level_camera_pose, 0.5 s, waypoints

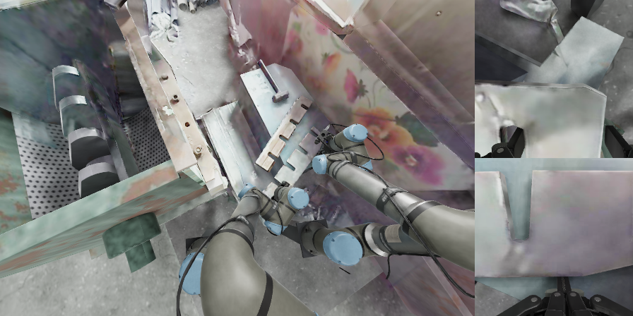R 531 878 283, 6 100 5, 63 -7 77, 1. L 264 919 58, 0 99 10, -59 8 -80, 87. Camera 895, 6 96 27, 100 -6 0
R633719321506600505563493577001 L566730265500599510441508420087

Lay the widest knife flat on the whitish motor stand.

R626720324505600505552493585000 L567730259499600510452508413087
